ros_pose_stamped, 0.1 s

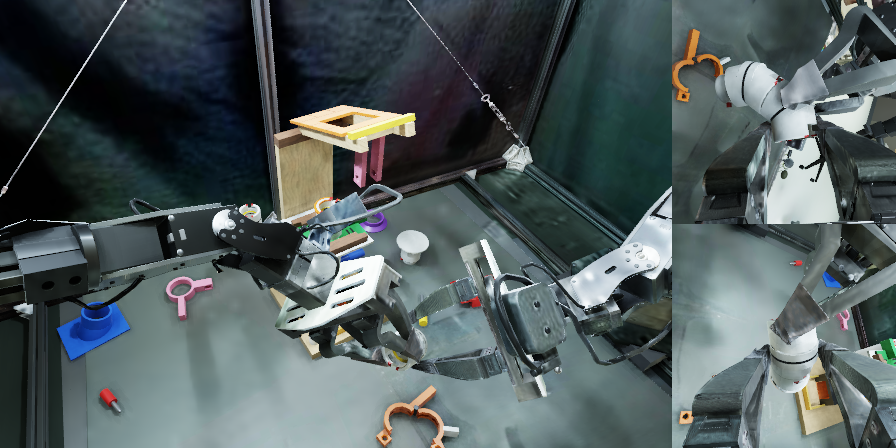R -15 -2 219, 36 79 -49, 83 -3 55, 36. L -20 20 225, -40 -65 -64, -53 -41 74, 35. Camera -225 189 633, 67 -32 -67, -42 -91 1
right_pose: {position: {x: -0.0148, y: -0.0016, z: 0.2192}, orientation: {x: -0.525, y: -0.686, z: -0.490, w: 0.115}}
right_gripper: {position: 0.0362}
left_pose: {position: {x: -0.0196, y: 0.0199, z: 0.2250}, orientation: {x: 0.837, y: -0.349, z: -0.062, w: 0.417}}
left_gripper: {position: 0.0351}

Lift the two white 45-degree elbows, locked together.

right_pose: {position: {x: -0.0148, y: -0.0016, z: 0.2192}, orientation: {x: -0.525, y: -0.686, z: -0.489, w: 0.115}}
right_gripper: {position: 0.0000}
left_gripper: {position: 0.0000}
